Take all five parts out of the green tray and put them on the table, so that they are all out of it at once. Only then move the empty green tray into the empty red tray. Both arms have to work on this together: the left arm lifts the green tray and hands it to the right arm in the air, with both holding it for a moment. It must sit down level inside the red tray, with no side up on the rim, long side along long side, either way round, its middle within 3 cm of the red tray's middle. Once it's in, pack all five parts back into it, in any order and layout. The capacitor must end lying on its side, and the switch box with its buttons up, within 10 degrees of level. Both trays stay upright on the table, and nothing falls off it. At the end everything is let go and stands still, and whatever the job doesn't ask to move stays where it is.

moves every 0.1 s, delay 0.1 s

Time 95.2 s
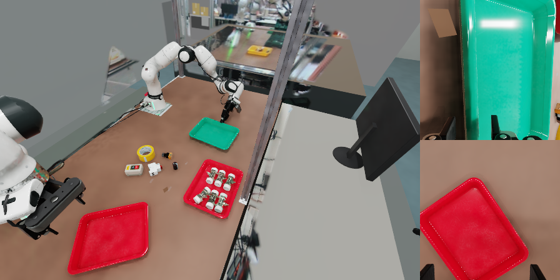C544 R400639305503600499465500406089e290575356 L526734537459562433470421446038e458623602

L501503496
L501502496
L499502495499499500494
L498503494499499500494
L498503494500500500494
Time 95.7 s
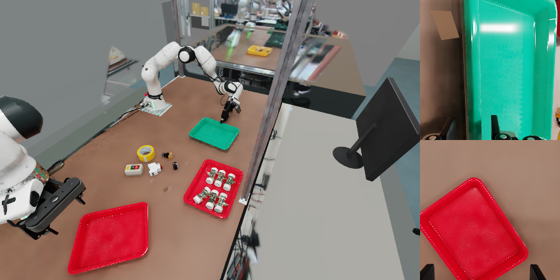C544 R400639305503600499465500406089e290575356 L526735536461561431470421446035e458623602

L497504493500500500492
L497505493500500500492
L498505493500500500493
L499503495
L500502497
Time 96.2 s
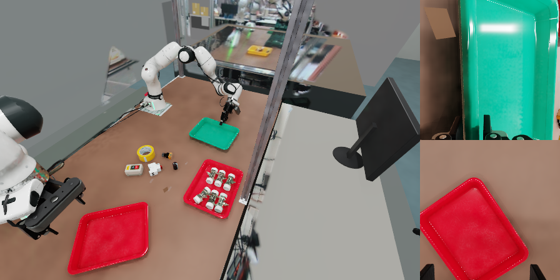C544 R400639305503600499465500406089e290575356 L525737534461561432470421446024e458623602

hold
hold
L501500500500500500476
L501500500500500500476
L501500500500500500477
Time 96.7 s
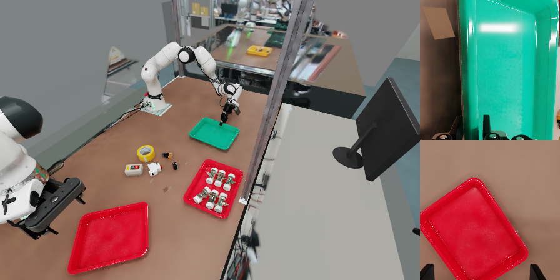C544 R400639305503600499465500406089e290575356 L525737533461561432470421446023e458623601

L501500500500500500487
L501500500500500500487
L501500500500500500487
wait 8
L500488499
L500476498
L495464493
L489454488
L482447484
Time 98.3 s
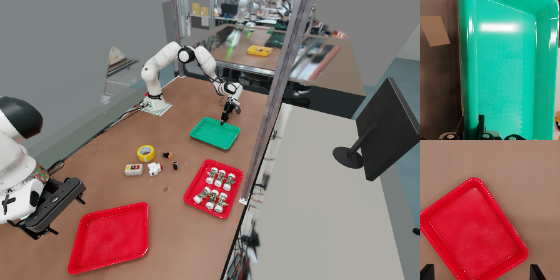C544 R400639305503600499465500406089e290575356 L526734532462561431469421447013e457622601

L475445482501499503490
L470447480501499503490
L467450480502498503490
L465455479502498503490
L464459478502498503490
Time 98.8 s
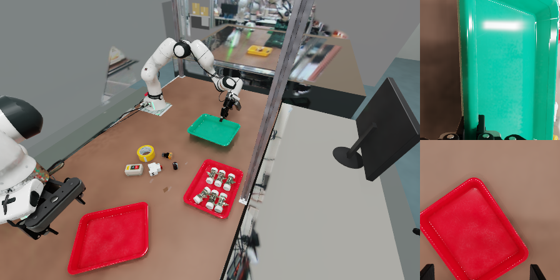C544 R400639305503600499465500406089e290575356 L523718523462560430469420448013e452612599

L463465476502498502490
L463469474503498502490
L462474472503497502490
L462477471503497502490
R504506510503500499500 L461481470503497501490
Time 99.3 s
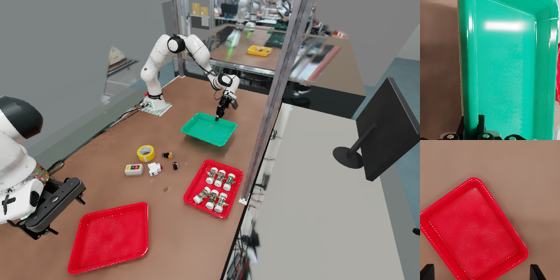C544 R400639305503600499465500406089e290575356 L515709513462560430470420448013e446604596

R507512519507500498500 L461485470503497501490
R512519530510501496494 L461488470503498501490
R514525536512501496494 L461489471503498501490
R516527538512501495492 L462490471503498502490
R516528538513501495500 L463490471503497501490
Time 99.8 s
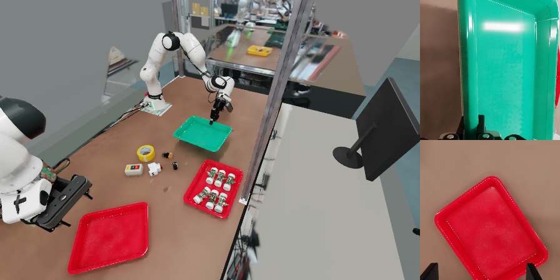C544 R403643313505599509465510407083e290575356 L503706497462560429470420448013e441598591

R516528538513501495494 L463490471503497501490
R516527537513501495500 L463490471503497501490
R516527537512501494493 L463490471503498501490
R516527537512501494500 L464490471503498501490
R516527538512500494494 L464490471503498501490
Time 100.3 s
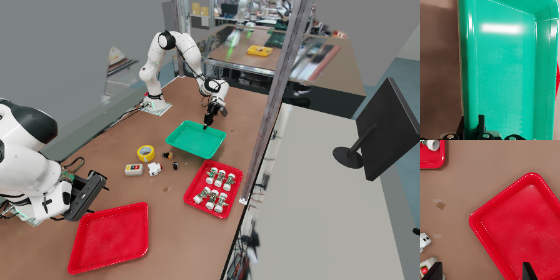C544 R408651326510597524464526410077e291575356 L493705484463560429472420448013e437596586

R515527538513500494500 L465490471503498501490
R516527537513500494494 L465489471503498501490
R516527536512500494500 L465489471503498500490
R516527536512500493494 L465489471502498500490
R516527537512501493500 L465489471502498500490
